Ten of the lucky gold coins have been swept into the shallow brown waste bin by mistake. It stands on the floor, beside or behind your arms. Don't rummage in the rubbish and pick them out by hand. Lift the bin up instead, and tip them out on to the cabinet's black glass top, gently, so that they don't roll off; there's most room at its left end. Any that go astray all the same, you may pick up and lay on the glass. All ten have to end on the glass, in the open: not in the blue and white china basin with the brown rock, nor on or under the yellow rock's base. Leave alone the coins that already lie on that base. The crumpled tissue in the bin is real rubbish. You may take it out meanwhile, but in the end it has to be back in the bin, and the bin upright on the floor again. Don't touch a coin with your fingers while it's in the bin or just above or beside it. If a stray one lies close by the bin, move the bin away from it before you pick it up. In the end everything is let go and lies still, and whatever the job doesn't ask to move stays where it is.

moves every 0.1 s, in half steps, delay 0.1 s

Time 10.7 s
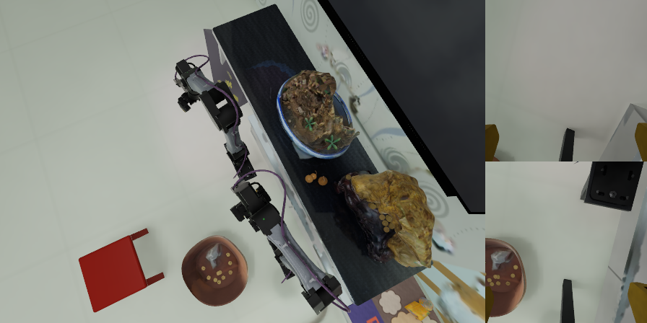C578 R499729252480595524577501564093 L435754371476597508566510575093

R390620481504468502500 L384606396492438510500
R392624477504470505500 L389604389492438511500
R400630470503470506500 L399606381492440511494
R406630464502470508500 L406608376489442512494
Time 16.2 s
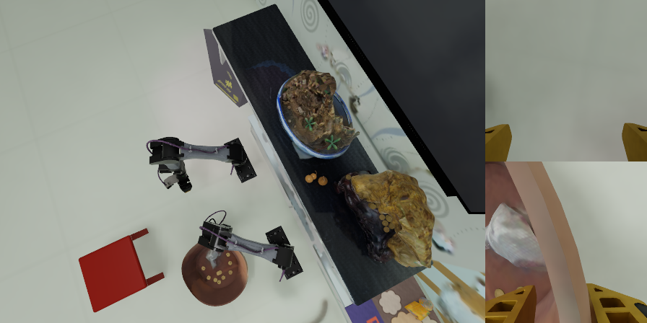C578 R459854201470589465498536593022 L410829279490588454445533576075

R491504509504508502488
R493508517510502503494
R493506517511500504494
R493506517511500504494
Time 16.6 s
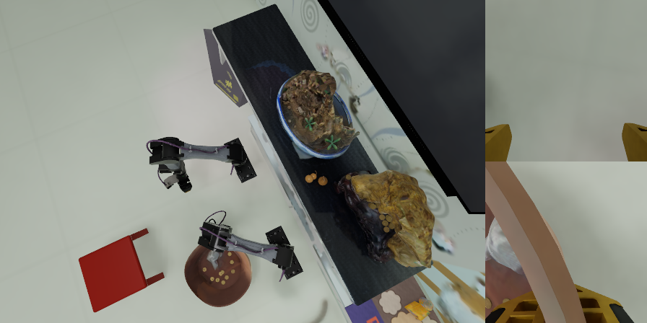C578 R458854200470588464500538592007 L410829279490588454445533576075

R494502515509500505494
R492496514509500505494
R494484515509502505494
R493474517509504505494
R492460523509510505494
R490448526509516505494
R479438534507528508494
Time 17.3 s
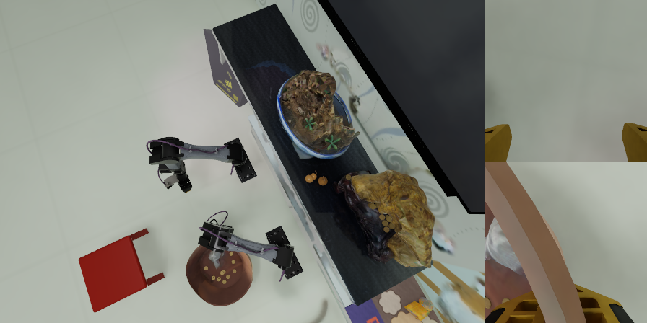C578 R462854201472590467504535593007 L410829279490588454445533576075

R468436542506540510494
R467442552503556511494
R464448562502568513494
R461452567501578514494
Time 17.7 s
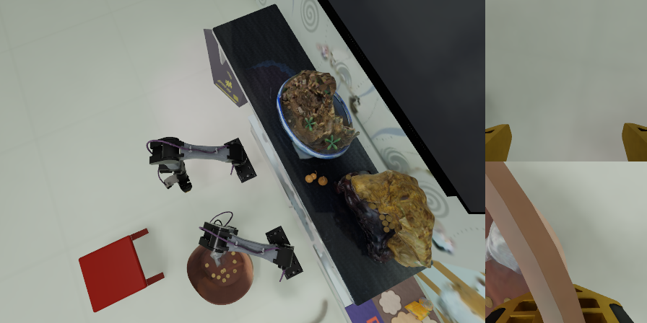C578 R466850204470592474517532593007 L410829279490589455445533577075

R459454571501582514494
R458456573502584517494
R461458575502586517494
R466462575502588517494
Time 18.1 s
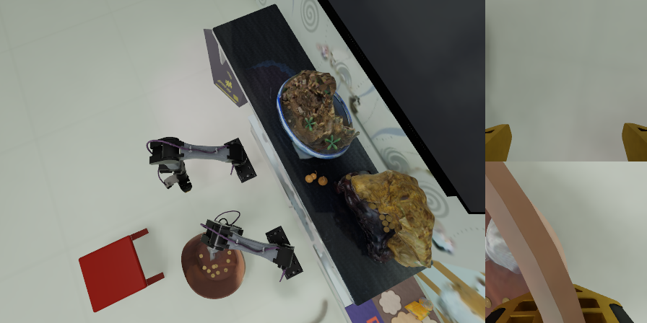C578 R468848211463592489550529582007 L410829279490589455445533577075

R471466573503588515494
R475468575503588515494
R481472576503588515494
R488476576503588515494
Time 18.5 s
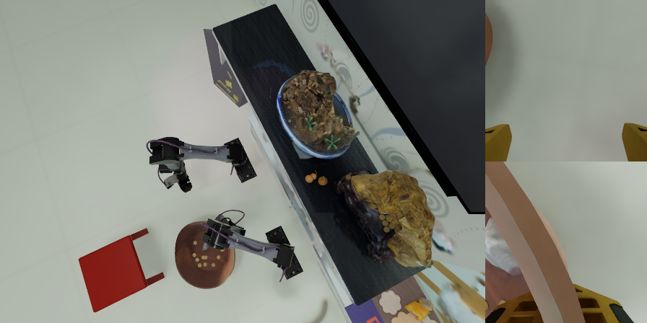C578 R468847217461592503572529563007 L410829279490589455445533577075

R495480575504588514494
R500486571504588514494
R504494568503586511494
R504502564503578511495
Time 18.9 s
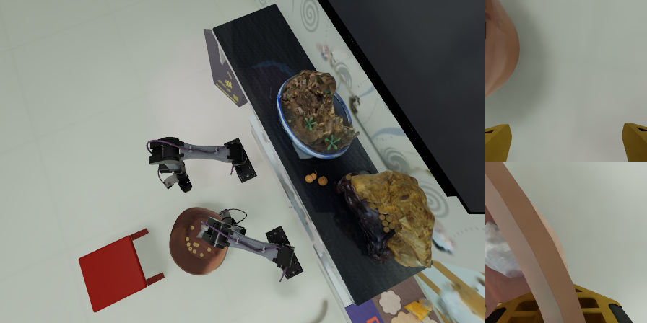C578 R469847225463591518589529534005 L410829279490589455445533577075

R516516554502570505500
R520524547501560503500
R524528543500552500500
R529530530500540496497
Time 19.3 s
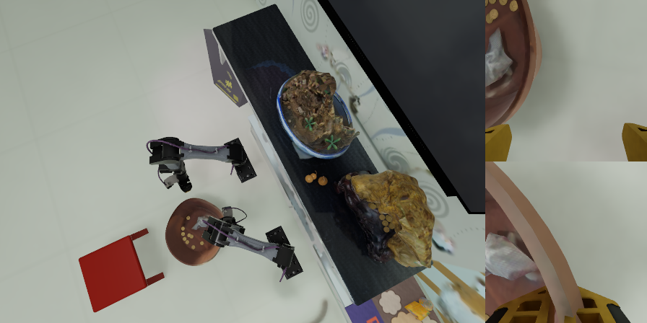C578 R467849231464589529593535511004 L410829279490589455445533577075

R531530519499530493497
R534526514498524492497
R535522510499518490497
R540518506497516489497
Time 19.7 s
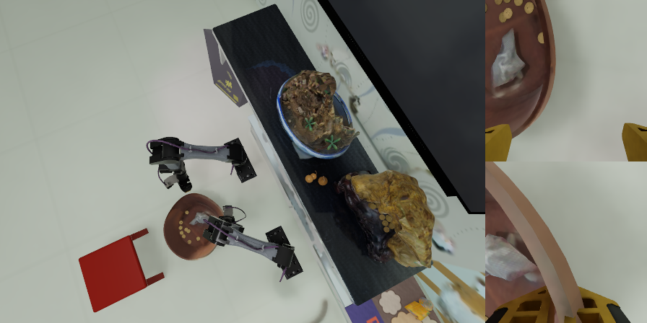C578 R465851234463587533592538503004 L410829279490589455445533577075

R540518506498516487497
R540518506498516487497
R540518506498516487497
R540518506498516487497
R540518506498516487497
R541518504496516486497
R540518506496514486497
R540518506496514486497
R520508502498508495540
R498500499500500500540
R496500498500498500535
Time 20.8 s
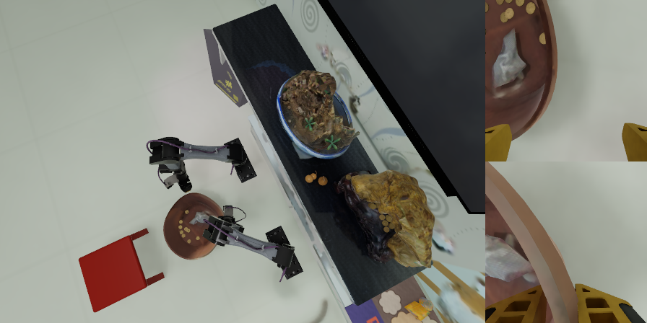C578 R466852234464587533593537502029 L410829279490589455445533577075

R491494500499498502509
R494488499499498502505
R496482495
R501466489
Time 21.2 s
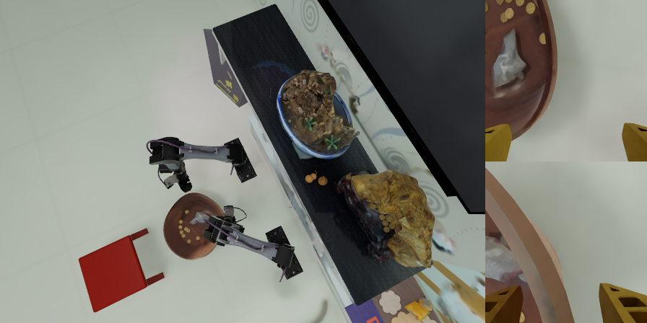C578 R467852234465587533593537502051 L410829279490589455445533577075

R506450485
R503426481500496504506
R482404483504490509506
R459398487507478508509
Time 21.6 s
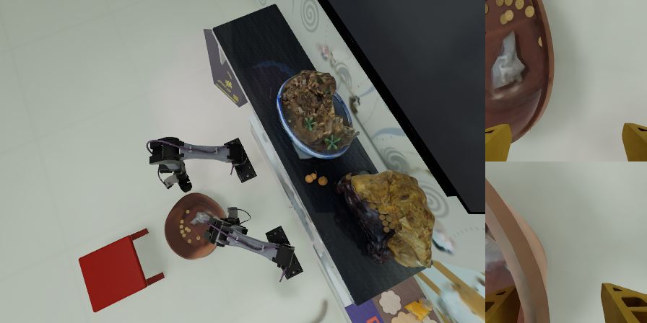C578 R474849231470590531595531502055 L410829279490589455445533577075

R448402490508468507506
R435418494509448500509
R431436492509432491507
R427460488507416483510
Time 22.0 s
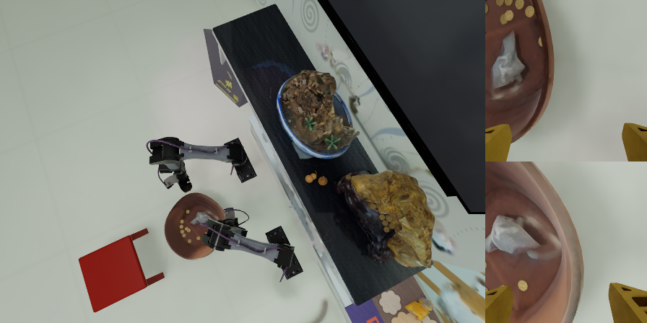C578 R470837230465589531594531518066 L410829279490589455445533577075

R424476488506408476506
R416492491505402473508
R412496495505400473506
R414500494505400471509
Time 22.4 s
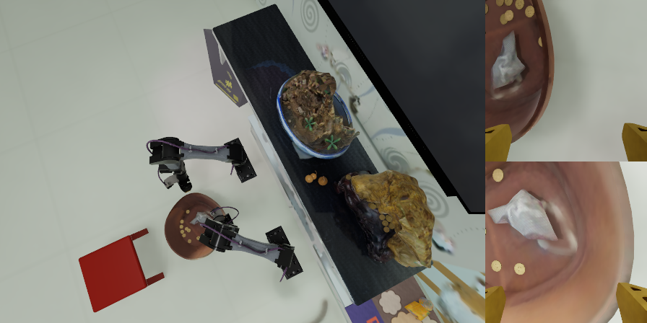C578 R459837229465591521581518555077 L410829279490589455445533577075

R422504489504398468506
R432506486504400468507
R446512482502404467505
R472520476499414465506
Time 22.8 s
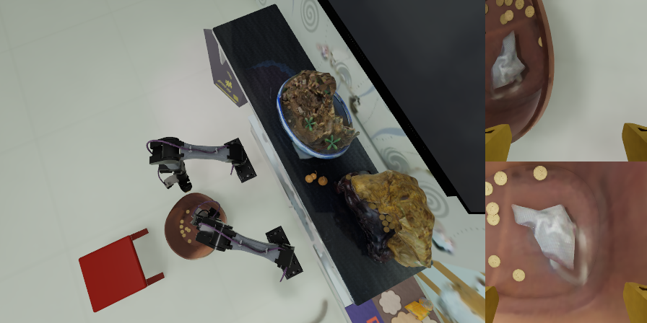C578 R442837232467593514550505587087 L410829279490589455445533577075

R493528471496424466500
R512524470494442469500
R514518471490456476500
R514510474489470483500
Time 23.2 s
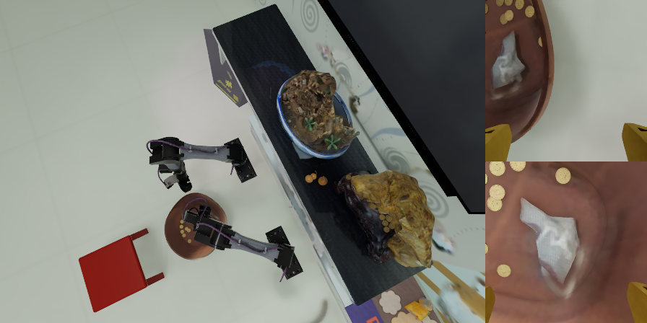C578 R436839233475596509520496598092 L410829279490589455445533577075

R509504475490480490500
R508500477489488494500
R504500480489492496500
R503498479489494499500
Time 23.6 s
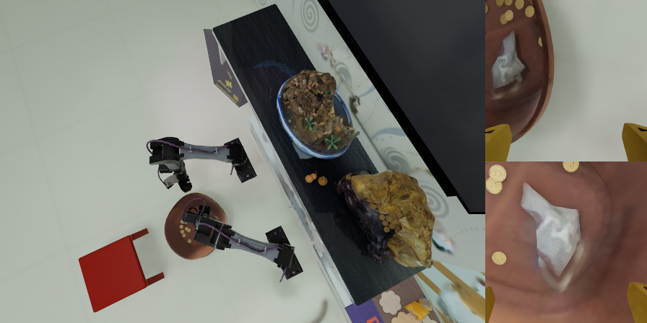C578 R438841232479598507512495599092 L410829279490589455445533577075

R502498480489494499500
R500498484491496500500
R498498487494496499500
R497496494
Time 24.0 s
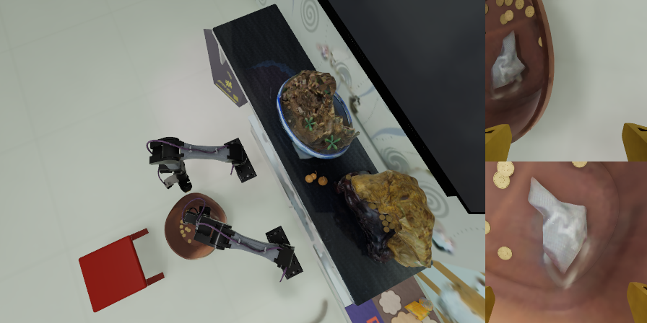C578 R439841231480598503510499599092 L410829279490589455445533577075

R495496497
R494496499
R496496500
R495496502
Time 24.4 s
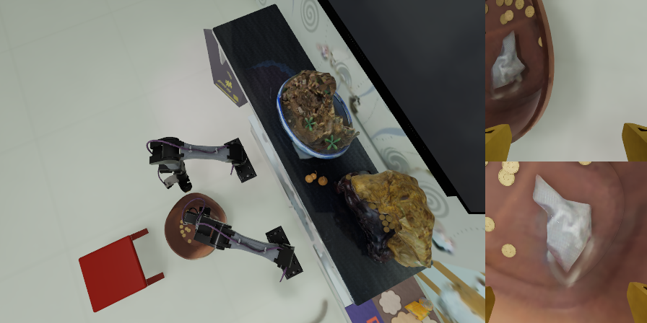C578 R439841230481598502509500600092 L410829279490589455445533577075

R496498500
R496498500
R496498503
R496498503
R498498504
R498498504
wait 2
R495506504
R493514505
R485534507
R487558507
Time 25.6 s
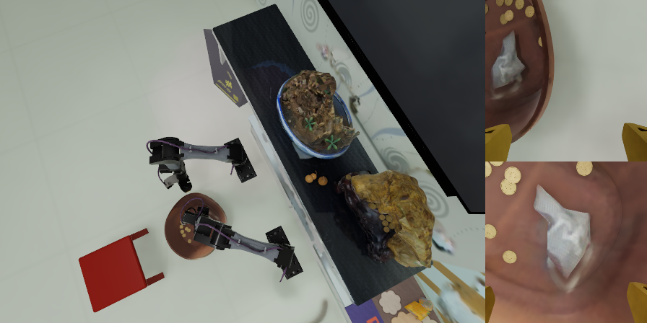C578 R435840231478597502509500600092 L410829279490589455445533577075

R494586503498500495500
R499598502498500492500
R504600500498500492500
R506596501498500492500
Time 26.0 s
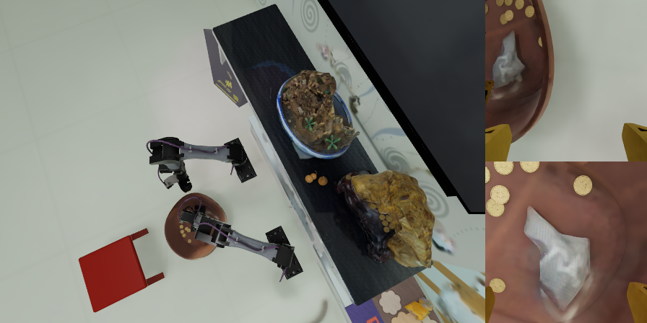C578 R429851232476597503509499600092 L410829279490589455445533577075

R514588499498500492500
R519584499498500492500
R526572498497500489500
R529562497497500489500
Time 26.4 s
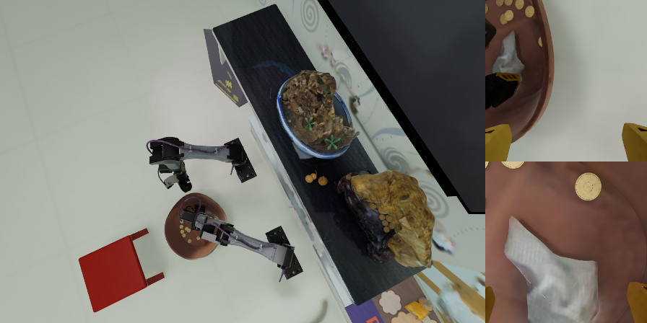C578 R427864233476597503509499600092 L410829279490589455445533577075

R529546497498500492500
R528536499498500492500
R524526497498500495495
R521520500498500495495
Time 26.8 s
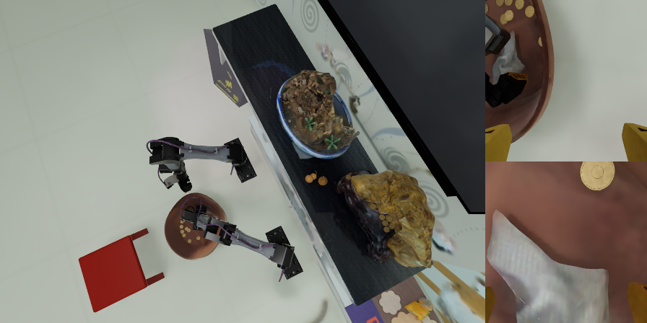C578 R428869233478597502509500600091 L410829279490589455445533577075

R521516500498502495494
R521514500498502495494
R521516500498502495494
R521516500498502495494
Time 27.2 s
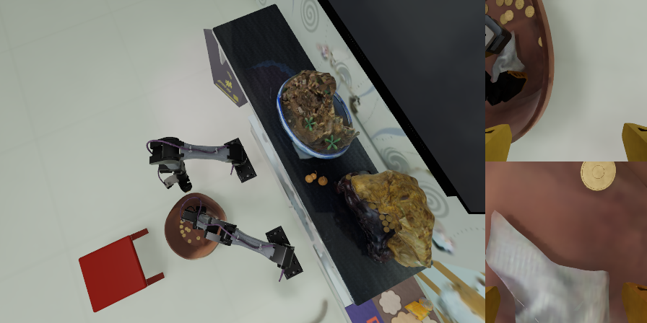C578 R428870233478598502508500600082 L410829279490589455445533577075

R519514499497502496494
R515510497499500497494
R507504499500500500494
R504502500500500500494
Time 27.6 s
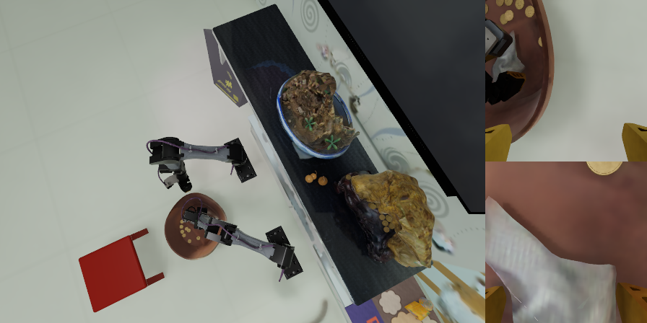C578 R430871232479598502508500600074 L410829279490589455445533577075

R504502500500500500494
R504500502500500500494
R502500501500500500494
R499498502500500500494
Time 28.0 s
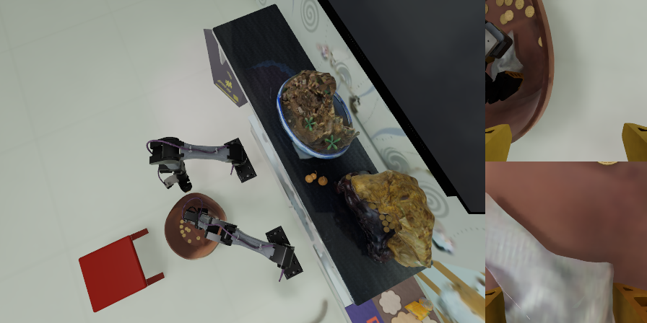C578 R431872232481598501508500600065 L410829279490589455445533577075

R491494504501500503494
R492496502501500503494
R494496503501500503495
R494496503501500503495
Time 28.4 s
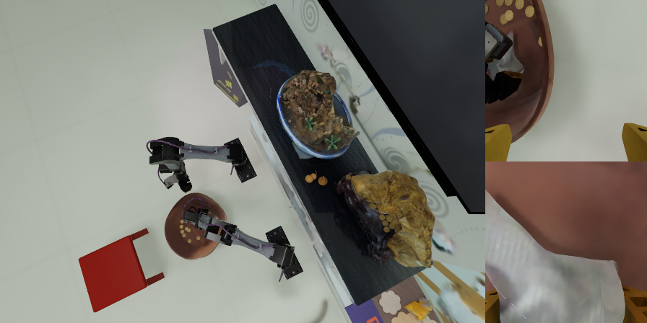C578 R432872232481598501508500600062 L410829279490589455445533577075

R492490502501500503507
R491486500
R490468497 L495502493500496500495
R482446495 L488502484500492500495
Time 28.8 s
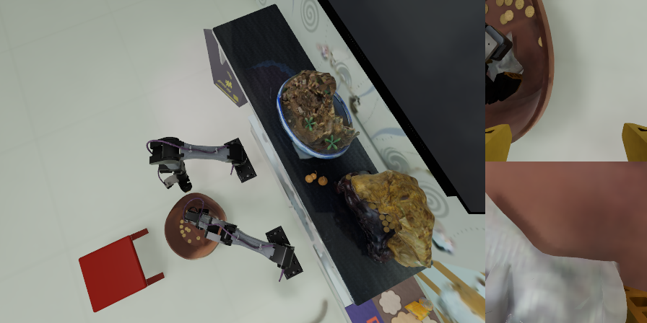C578 R433873231482598501508500600061 L410829279490589455445533577074

R470408500 L472502464500482500495
R448374508503500511500 L459504446500474500500
R435340519505502516500 L453510424498462499500
R427322526506502519500 L466520413499456493500
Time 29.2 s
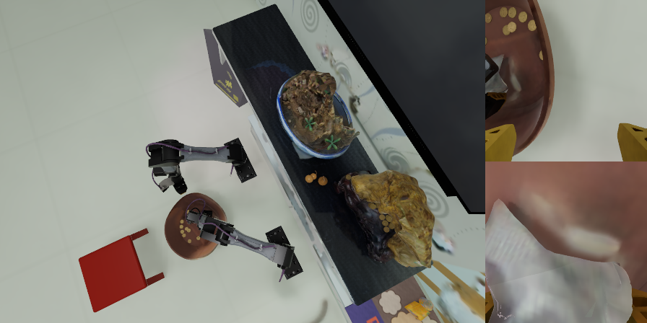C578 R439862229488599499509502600061 L399827272489588454436530571068

R447316519506502519500 L490540415502456488493
R470322509505504516500 L510552419502460483493
R506336489504506514500 L529570434502470480491
R523346474504508514500 L539584446502478483494
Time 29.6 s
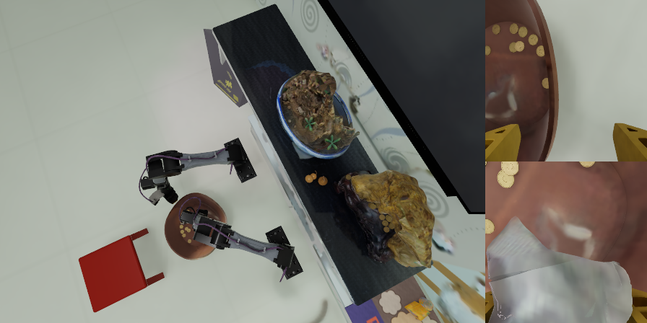C578 R437839230485599500508501600061 L391830259496588453424528559060

R546356457504510514500 L545590459501488485489
R557362447505514516500 L545592463500492487492
R565374440506514519500 L535586465500496488486
R568384442507514520500 L525580466499498493490
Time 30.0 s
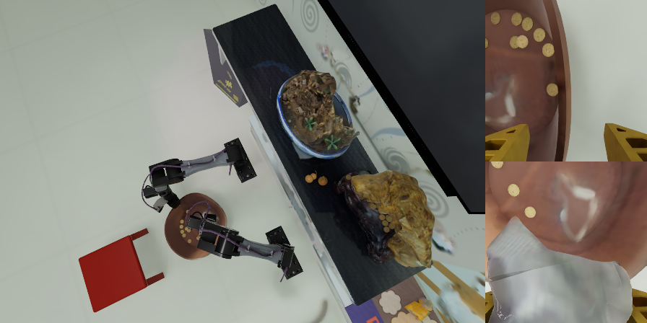C578 R453818222485599500512502599061 L394842252503589454421530553047

R560404457507514520500 L523568470499500493489
R549420470507514520500 L523560474499502493494
R522442485507512520500 L522550480499502493494
R507456492508512518500 L521540486499502493500
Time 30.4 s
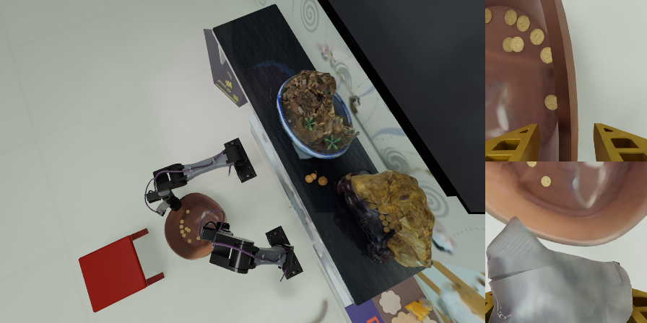C578 R469805213483598500515502599061 L395850247504589454420531552033

R487470500507508515500 L520530493499502493468
R476476503507508513500 L520524497499502493470
R472478505507506513500 L520522497499502493489
R473480503505504512500 L516526504
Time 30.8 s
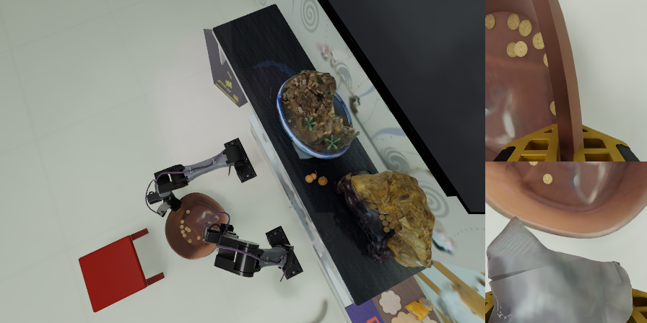C578 R472803212480598502517502598061 L396851246506587452423535553004

R475480504506504510500 L514528503
R476480503506504510500 L511528504
R480482503504504509500 L513520505
R487490502503502506500 L511510504
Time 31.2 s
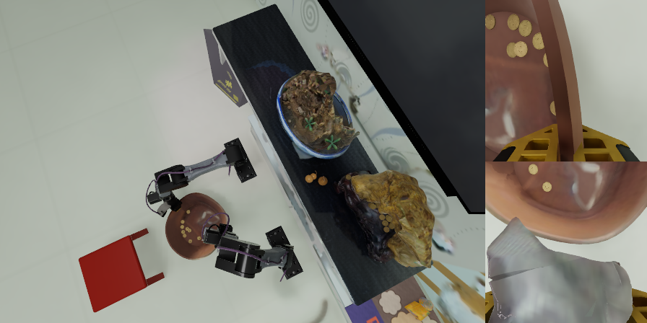C578 R470802213477597503518501598061 L396851246507587452423536553004

R496498503 L510490508
L505472512504500502497
L500442521504502500497
L483410527504504502497
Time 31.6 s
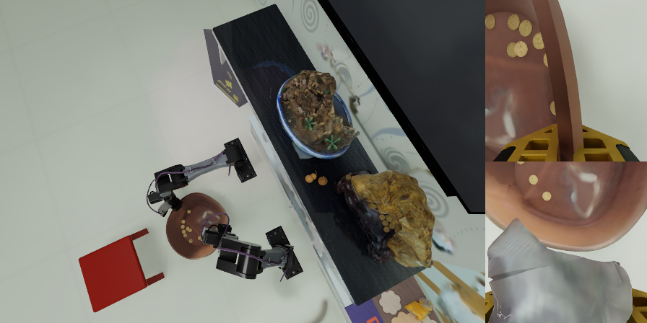C578 R468801213475597505519500598061 L398851246507587452423536553004

L468388530503506504497
L453376527500510504497
L447380517493510505497
L451390505487510502497
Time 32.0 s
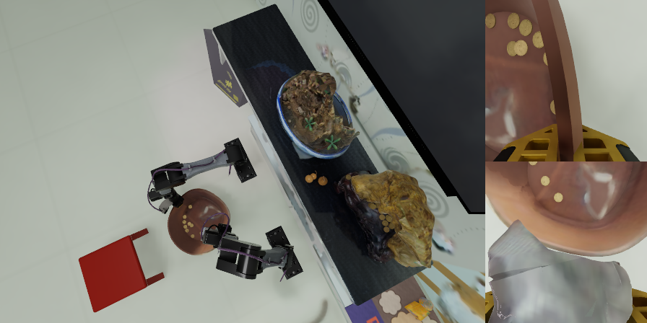C578 R468801213475597505519500598061 L400845253506591459424530557004

L465408490484506500497
L477426483483504498497
L485436481484504496497
L485436481484504496497
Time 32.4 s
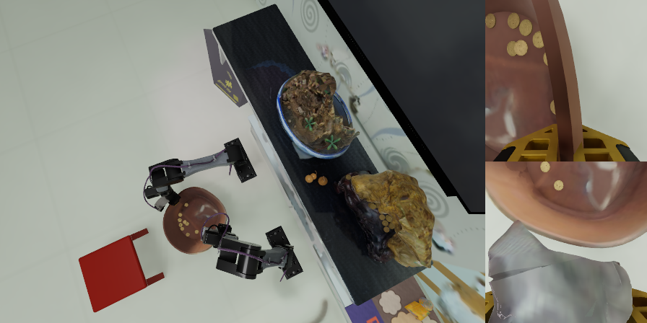C578 R468801213475597505519500598061 L396840255502592460424528559004

L481436481484504496497
L479434480483502498497
L476436478483502498497
L478444477482502499497
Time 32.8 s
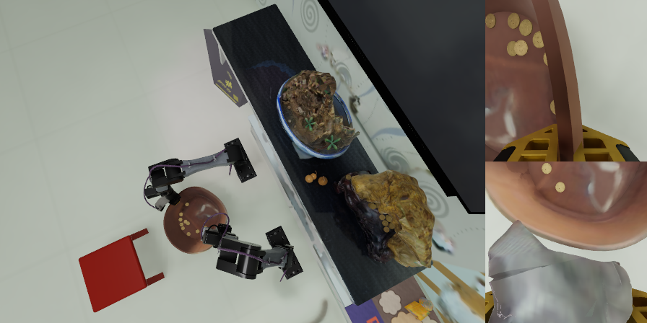C578 R468801213475597505519500598061 L397838255504592460425528559004

L485460478484502500497
L497480485488502498497
L508496490493500496497
L511504497496500495497
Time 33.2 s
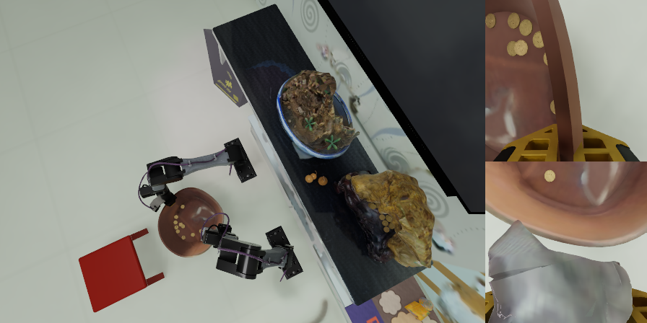C578 R468801213475597505519500598061 L393832253502589455424531558004

L507506499
L504506500
L504508502
L504508502
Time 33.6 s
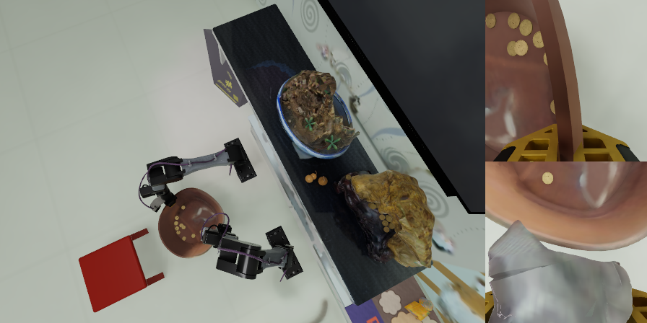C578 R468801213475597505519500598061 L394831252503588453425533557004

L504508502
L504508502
L504506502
L504506502
L504506502
L504506502
L504506502
L502506501
L502506501
L494500511503504499497
L484496521502508501497
L466480545504516502497
L448466565506522506497
L427444597508532507497
L410420619510540510497
